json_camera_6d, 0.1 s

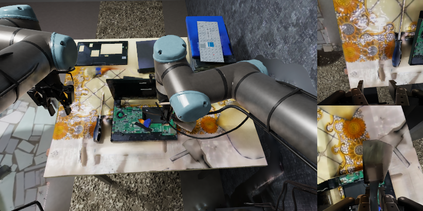R 36 32 700, 3 52 85, -24 83 -50, 19. L -334 21 662, 6 82 57, 100 -5 -3, 50. Camera 753, 2 -49 -87
{"right": {"position": [0.036, 0.032, 0.700], "rotation": [0.971, 0.186, -0.150, -0.236, 0.834, -0.499], "gripper": 0.019}, "left": {"position": [-0.334, 0.021, 0.662], "rotation": [-0.006, -0.568, 0.823, 0.998, -0.054, -0.030], "gripper": 0.050}}

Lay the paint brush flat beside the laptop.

{"right": {"position": [0.049, 0.033, 0.723], "rotation": [0.999, -0.052, 0.006, 0.048, 0.861, -0.506], "gripper": 0.000}, "left": {"position": [-0.334, 0.021, 0.662], "rotation": [-0.006, -0.568, 0.823, 0.998, -0.053, -0.029], "gripper": 0.050}}
